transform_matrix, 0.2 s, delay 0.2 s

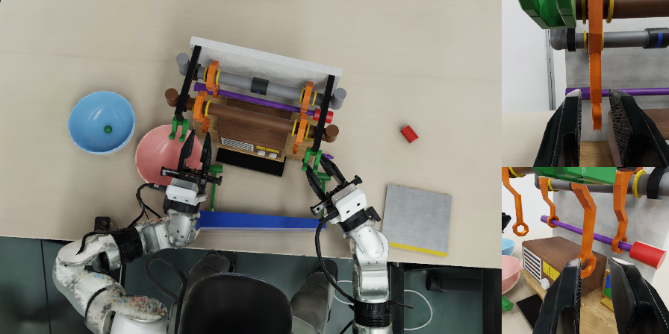R 307 -79 165, 74 66 15, 65 -75 9, 21. L 321 115 171, 89 -10 44, -9 -100 -3, 21. Camera 77 -5 940, 26 3 -97, 13 -99 0
right matrix: -0.175 0.652 0.738 0.307 -0.030 -0.753 0.658 -0.079 0.984 0.092 0.151 0.165; gripper: 0.021
left matrix: -0.437 -0.093 0.895 0.321 0.017 -0.995 -0.096 0.115 0.899 -0.027 0.436 0.171; gripper: 0.021

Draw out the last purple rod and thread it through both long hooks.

right matrix: -0.106 0.699 0.707 0.314 0.275 -0.663 0.696 -0.091 0.956 0.268 -0.122 0.139; gripper: 0.020
left matrix: -0.432 -0.050 0.901 0.308 -0.175 -0.975 -0.138 0.121 0.885 -0.218 0.412 0.164; gripper: 0.029
